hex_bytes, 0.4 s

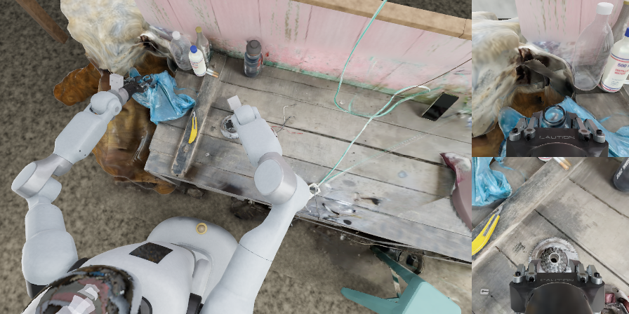R -12 1167 429, -15 94 31, 91 1 42, 55. L -410 1143 633, 26 64 72, 94 1 -34, 44. Camera 1246, 0 97 23, 100 0 0

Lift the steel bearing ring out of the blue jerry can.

8008008008008008007328067FB7F8800800800FFF
